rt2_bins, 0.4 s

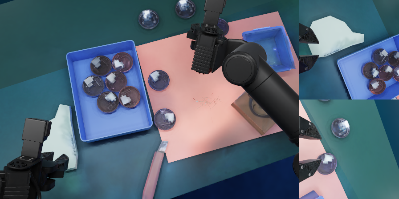R 617 -144 86, 61 -12 -79, -19 -98 0, 42. L 236 249 141, 33 -6 -94, -17 -98 0, 25. Camera 148 18 1046, 26 0 -97, 1 -100 0

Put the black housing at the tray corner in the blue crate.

0 138 116 120 128 127 120 156 128 128 128 128 128 128 194
